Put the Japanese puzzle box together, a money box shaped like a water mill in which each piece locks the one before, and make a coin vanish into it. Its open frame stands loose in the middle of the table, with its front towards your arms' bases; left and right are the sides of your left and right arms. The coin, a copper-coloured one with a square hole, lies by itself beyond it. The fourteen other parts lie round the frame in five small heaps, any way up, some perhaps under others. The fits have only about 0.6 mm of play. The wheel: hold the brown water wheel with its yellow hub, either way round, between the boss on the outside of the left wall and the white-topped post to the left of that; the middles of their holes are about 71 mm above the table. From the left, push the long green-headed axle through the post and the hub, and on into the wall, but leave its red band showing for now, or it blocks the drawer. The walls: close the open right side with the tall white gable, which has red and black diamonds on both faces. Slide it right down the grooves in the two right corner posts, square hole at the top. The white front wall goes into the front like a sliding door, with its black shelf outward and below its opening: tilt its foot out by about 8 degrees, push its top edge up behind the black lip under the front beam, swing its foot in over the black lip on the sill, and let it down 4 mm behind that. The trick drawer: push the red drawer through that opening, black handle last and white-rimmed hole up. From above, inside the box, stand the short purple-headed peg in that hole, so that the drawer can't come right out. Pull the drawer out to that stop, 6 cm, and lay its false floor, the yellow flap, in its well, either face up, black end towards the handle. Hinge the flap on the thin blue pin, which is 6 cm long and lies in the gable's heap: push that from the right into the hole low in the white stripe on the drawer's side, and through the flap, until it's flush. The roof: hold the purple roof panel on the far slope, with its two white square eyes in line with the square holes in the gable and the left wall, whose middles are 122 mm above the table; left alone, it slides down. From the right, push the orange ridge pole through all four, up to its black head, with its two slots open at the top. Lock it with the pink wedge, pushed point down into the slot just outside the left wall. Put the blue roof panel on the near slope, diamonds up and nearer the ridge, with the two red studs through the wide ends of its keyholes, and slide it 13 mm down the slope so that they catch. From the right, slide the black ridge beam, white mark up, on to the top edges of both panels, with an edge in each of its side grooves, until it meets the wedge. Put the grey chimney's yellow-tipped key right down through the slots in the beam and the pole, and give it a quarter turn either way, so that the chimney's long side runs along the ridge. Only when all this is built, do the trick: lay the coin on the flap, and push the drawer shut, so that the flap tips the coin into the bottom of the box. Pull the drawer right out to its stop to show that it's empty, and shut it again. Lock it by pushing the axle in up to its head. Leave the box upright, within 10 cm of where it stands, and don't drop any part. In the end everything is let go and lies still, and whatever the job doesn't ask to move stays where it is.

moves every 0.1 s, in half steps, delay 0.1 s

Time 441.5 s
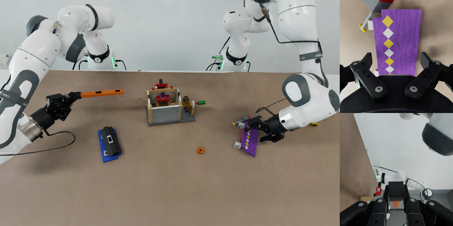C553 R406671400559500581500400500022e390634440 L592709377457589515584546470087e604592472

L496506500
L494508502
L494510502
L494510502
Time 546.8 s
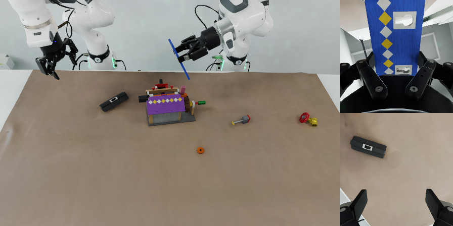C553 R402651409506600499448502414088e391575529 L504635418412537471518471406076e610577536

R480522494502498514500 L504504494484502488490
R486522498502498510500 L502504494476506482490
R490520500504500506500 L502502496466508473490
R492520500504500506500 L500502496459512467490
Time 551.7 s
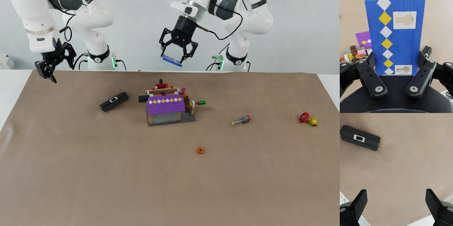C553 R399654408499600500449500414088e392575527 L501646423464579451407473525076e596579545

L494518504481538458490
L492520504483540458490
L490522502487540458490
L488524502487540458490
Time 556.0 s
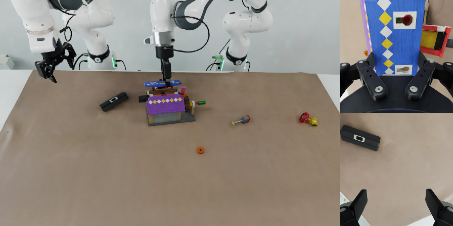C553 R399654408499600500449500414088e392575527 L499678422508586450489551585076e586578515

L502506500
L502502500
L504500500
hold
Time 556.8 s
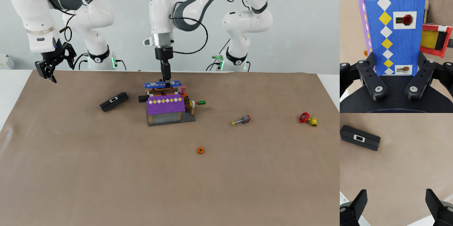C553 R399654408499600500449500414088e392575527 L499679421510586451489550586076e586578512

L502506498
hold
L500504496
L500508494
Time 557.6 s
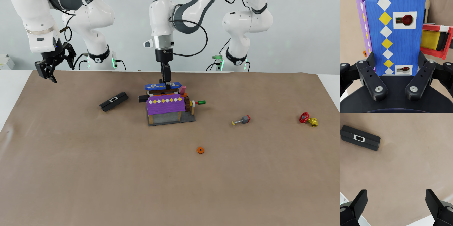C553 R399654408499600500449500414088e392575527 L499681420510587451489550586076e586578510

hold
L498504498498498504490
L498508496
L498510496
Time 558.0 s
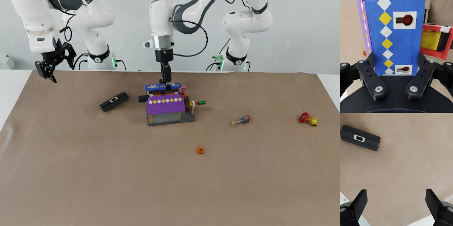C553 R399654408499600500449500414088e392575527 L499681420510586450488551585076e586578510

L498514496
L498516494
L500518492
L500518490
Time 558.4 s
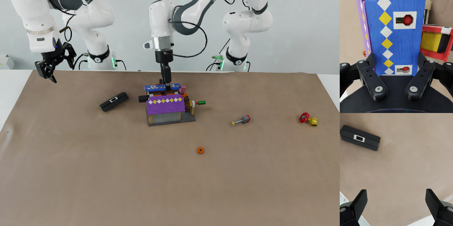C553 R399654408499600500449500414088e392575527 L499682420510586450488551585076e586578508

L502520488
L502522488
L502524488
L502520490
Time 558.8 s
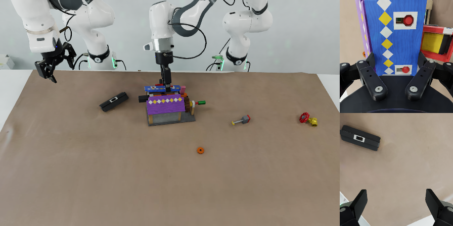C553 R399654408499600500449500414088e392575527 L499684419510586449488551585076e586579507

L502516492
L502514492
L500500500500500500490
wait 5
L504504502
L506506504504502502490
L506510502
L506514500
L504514498
L502516496
L502516496
L502516496
L502516496
L502516496
L500500500500500500490
hold
hold
hold
L500504502502502500490
L500510502
L500510502
L500510502
L500510502
L500510502
L500510502
L500510502
L500510502
L500510502
L502504504
L502500504
L502498506
L502496508
L500498514
L500500518
L500502522
L500504526
L500506530
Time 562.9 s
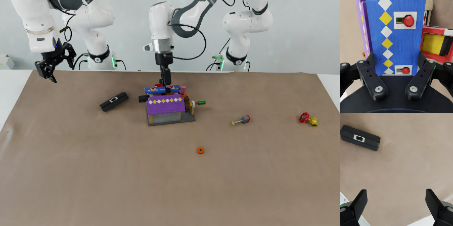C553 R399654408499600500449500414088e392575527 L499684419510586449488551585076e586579506

L499508532
L499508534
L499508536
L497510540
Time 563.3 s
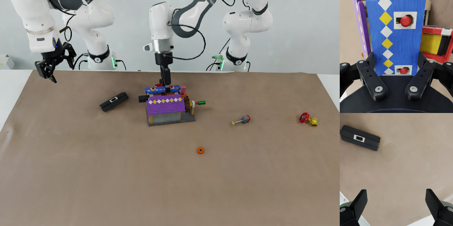C553 R399654408499600500449500414088e392575527 L499684420510586450488551585076e586579506

L497512544
L497512544
L497512544
L497512544
L497512544
L497512544
L497512544
L497512544
L497512544
L499508540
L499506536
L501504532
L504502528
L504500524
L506498520
L506496516
L508494512
L510492508
L510490504
L510492510
L510494514
L510496518
L508496522
L508498526
L508500530
L507502534
L505504538
L505506542
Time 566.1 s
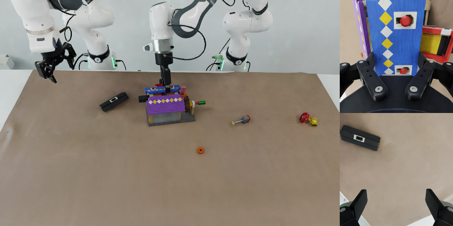C553 R399654408499600500449500414088e392575527 L499685420510586450488551585076e586579506

L503506544
L505502536
L505500532
L505500532
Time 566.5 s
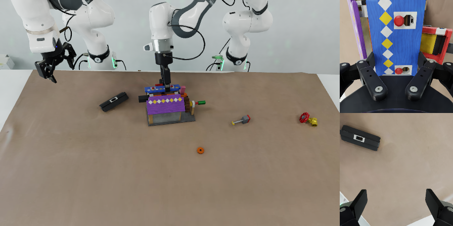C553 R399654408499600500449500414088e392575527 L498686422510586450488550586076e586579507

L505500532
L505500532
L505500532
L505500532
L506500530
L506500530
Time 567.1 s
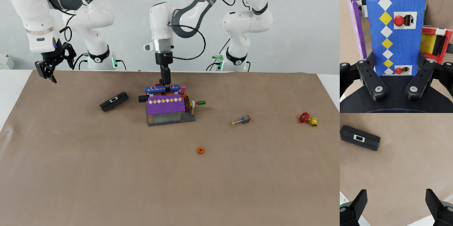C553 R399654408499600500449500414088e392575527 L498686422509586450488551585076e586579507

L506500530
R514502506502484496460 L504500516
R526506514504468494460 L500500500
R540516521506454490460 L500500500500500500514
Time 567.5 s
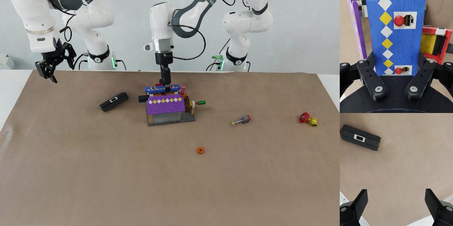C553 R400654408499600501454500411069e392575527 L498686422509586450488551585076e586579507

R548526527506448488465 L500500500500500500512
R554544531506446484482 L500500500500500500512
R555560535506444482489 L500500500500500500509
R557574537504444482500 L498482512
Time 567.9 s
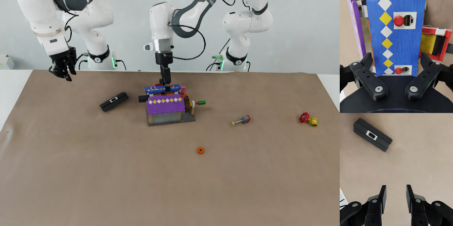C553 R407658411502600505480506402034e391575526 L498686422509586450488551585087e586579508

R559582533502446482500 L498462522
R546564525500462484500 L498462520
R546566525500464484500 L508442518498498500500
R548570525500460482500 L514430522498496500500
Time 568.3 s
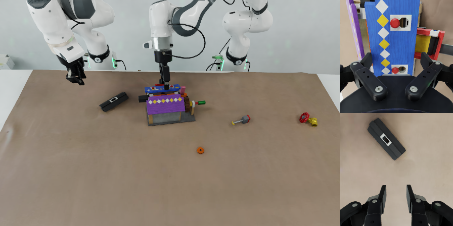C553 R413668415506599509503509400034e390575525 L497684425508588452487548587088e586578511

R542562523498466484500 L518436514
R544566523498466484500 L542426507498490502500
R544568523498466484500 L562424505500482506500
R544566523498466484500 L572426501502480508500
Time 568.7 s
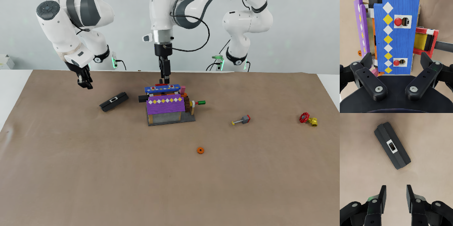C553 R419676417509599511522509403034e389575523 L498676426507589455481545587088e586577519

R542566523498468484500 L586424501502476508500
R542566523498466484500 L592428505504474510500
R542566523498466482500 L596430510506474510500
R532550518498476486500 L574448511502482508500
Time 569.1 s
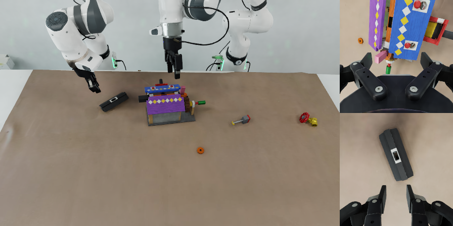C553 R424685420512598513539508408034e390575520 L509667425507591460466540585088e589577529

R530548518498476486500 L576454511504482508500
R532548518498474484500 L582458515506480508500
R536552521498468482500 L594456513508476510500
R528542516498476486500 L574462513506482508500
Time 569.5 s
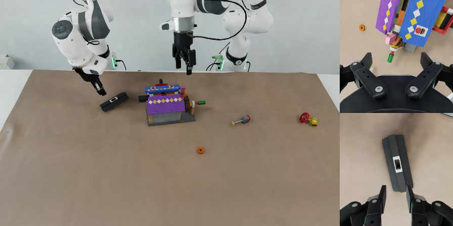C553 R428691422515598516552506415034e391574517 L519661424507593464455535582088e592578537

R526544516496480488500 L576464513506482508500
R528546516496480488500 L580468517506480510500
R530552518496476486500 L592466517508476510500
R524542516498482488500 L574472517506482508500
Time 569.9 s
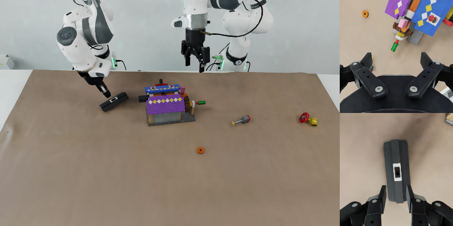C553 R431696423516597517562503422034e392574514 L530657424507595468443530577088e595578541

R518544514498490490500 L576474517506482508500
R516546514498496492500 L580476519508480510500
R516552514498500492500 L592476517510476512500
R514542514498500494500 L572480517508482508500
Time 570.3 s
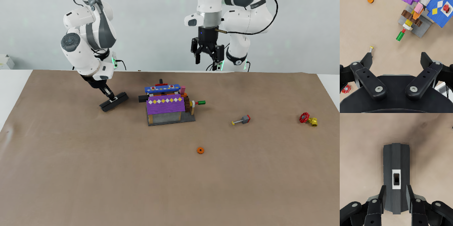C553 R433702424517597518565502424034e394574511 L541654424506596473433524570088e597579545

R510530512498500494500 L574482515506482508500
R508518508498500494500 L578486515508478508500
R506510508496500494500 L592486513510474510500
R506508508496500494500 L602486512510470510500
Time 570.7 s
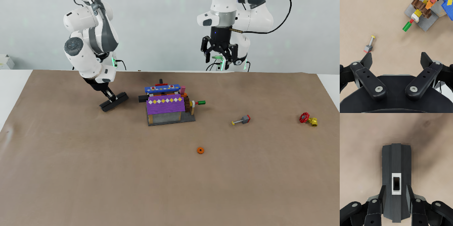C553 R433704425517597518566503425034e395575509 L552652424505598479425518564088e599580547

R506508508496500494500 L606488512510468510500
R506506510498500494500 L598490514510468510500
R504502508 L596494516510466510500
R502498506 L596496516510464510500
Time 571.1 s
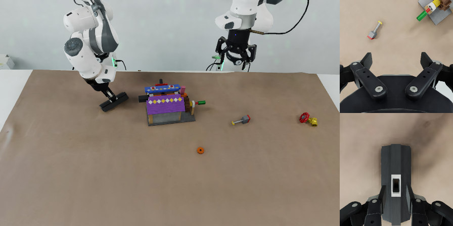C553 R434706425519597518566501425034e395575509 L568652423504599485415511552088e599580547

R502494502 L586498515510466510500
R502494502 L582502515510466508500
R502494502 L574502515510468508500
R502494502 L564504513510470506500
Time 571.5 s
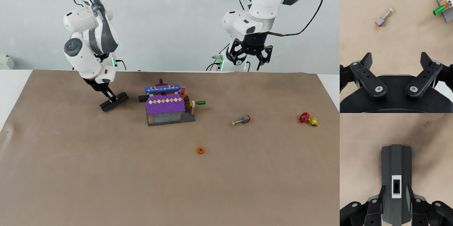C553 R434706426519597517566501425034e395575509 L581652423503600492407506537088e599580547

R502494502 L550504511508476506500
R500496502 L540504509508478506500
R500498504 L532504506506482504500
L526506504506484504500
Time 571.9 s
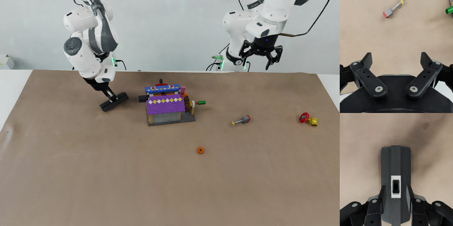C553 R434705426520597517566500425034e394574510 L589653424502600495404503527088e599580547

L522504502506486504500
L520504502506488504500
L518502502506488504500
L518500500506488504500
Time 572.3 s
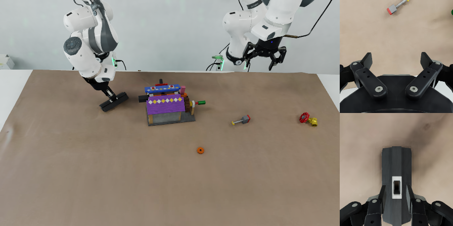C553 R434705426520597517566500425034e394574510 L592654424501600498402502521088e598579546

L516498500504490502500
L510496500504492502500
L506494500502494502500
L502492500
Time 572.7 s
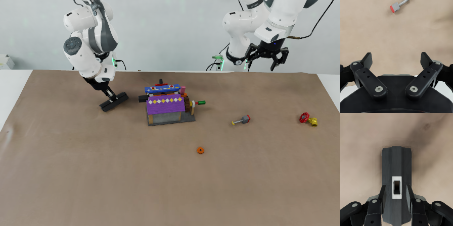C553 R434705426520597517566500425034e394574510 L594655424501600499402501518088e598579545

L502492500
L502492500
L502492500
L500492500
L496492500
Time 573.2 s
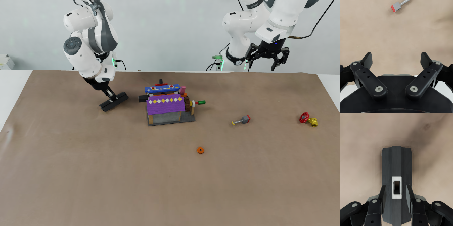C553 R434705426520597517566500425034e394574510 L595655425501600499401501517088e598579545

L496494498
L496498498
hold
hold
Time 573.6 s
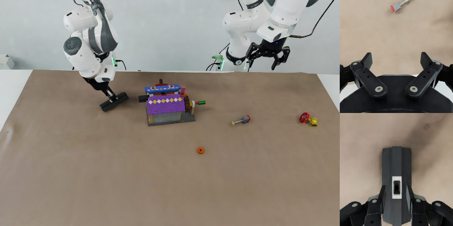C553 R434705426520597517566500425034e394574510 L595654424500600499401500516088e598579545

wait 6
R500504500
R500510500
R500510500
R500510500
R500510500
R500508498
R500508498
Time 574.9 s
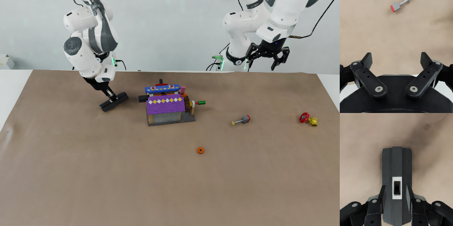C553 R434706426520596517566500425034e394574510 L594654424500600500401500517088e597579544

R500508496
R500506496
R502504496
R502502494
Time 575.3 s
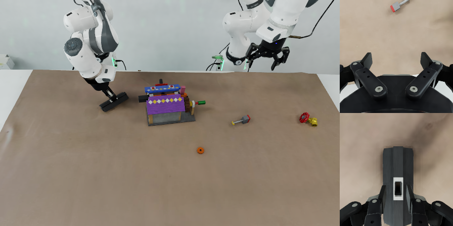C553 R434707427519597518566501425034e395574510 L594654424500600500401500517088e597579544

R502500496
hold
hold
R502502498
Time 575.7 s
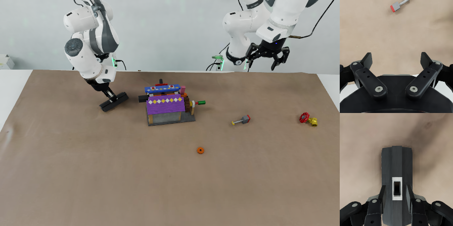C553 R434707426520597517565500424034e395575509 L594654424500600500401500517088e597579544

R502508500
R502512502
R502516502
R500514504
R500510504
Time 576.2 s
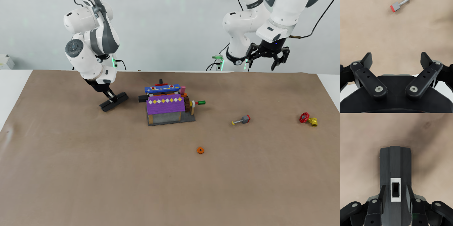C553 R435708426520597517565500424034e396575508 L594654424500600500401500517088e597579544

R498506504
R500502504
hold
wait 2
R500500502498500500466
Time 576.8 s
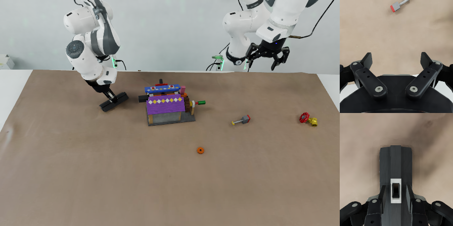C553 R435709426519597517566500425034e396575508 L594654424500600500401500517088e597579544

R500500502498500500466
R500498502500500500468
R500502504500500500482
R498504504500500502485
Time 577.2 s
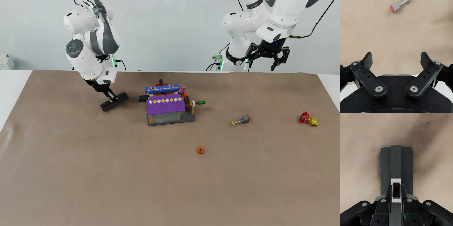C553 R435708426520597516565499424016e395575509 L594654424500600500401500517088e597579544

R498504504500500502485
R498504504500500502485
R498504504
R498504504
R498504504
R498504504
R498504504
R498504504
R498504504
R498504504
R498504504
R498504504
R498504504
R498504504
R500492502
R500480502
R500458502500500500490
R500436500
R504402496500504500490
R506374490500510502490
R512346480500520502490
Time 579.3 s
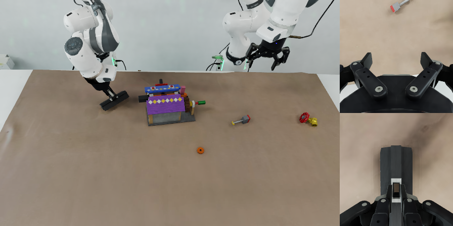C553 R436702425521596517565499424016e393575512 L595654424500600499401500516088e597579544

R514330472498526504490
R519326460498534506490
R521330452500540506490
R527356438500548508490
